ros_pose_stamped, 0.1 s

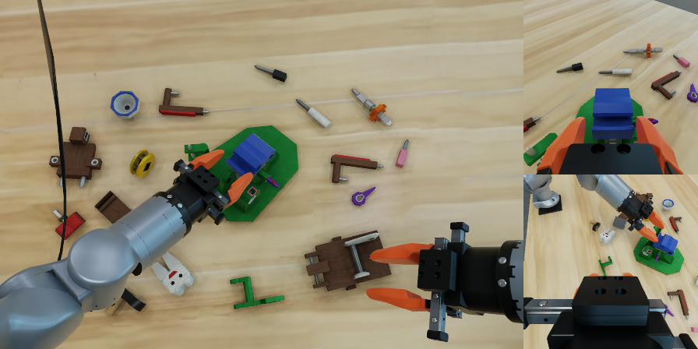R 171 -119 279, 15 67 -73, 96 -27 -4, 29. L 351 29 120, 61 -61 -50, -71 -70 -1, 47. Camera 138 1 756, 30 -2 -95, -8 -100 0
right_pose: {position: {x: 0.1707, y: -0.1187, z: 0.2795}, orientation: {x: -0.745, y: -0.555, z: -0.282, w: 0.240}}
right_gripper: {position: 0.0288}
left_pose: {position: {x: 0.3514, y: 0.0288, z: 0.1204}, orientation: {x: 0.798, y: -0.335, z: 0.463, w: 0.190}}
left_gripper: {position: 0.0473}

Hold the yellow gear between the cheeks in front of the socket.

right_pose: {position: {x: 0.1826, y: -0.1239, z: 0.2715}, orientation: {x: -0.758, y: -0.545, z: -0.276, w: 0.227}}
right_gripper: {position: 0.0276}
left_pose: {position: {x: 0.3483, y: 0.0401, z: 0.1284}, orientation: {x: 0.803, y: -0.333, z: 0.459, w: 0.186}}
left_gripper: {position: 0.0375}
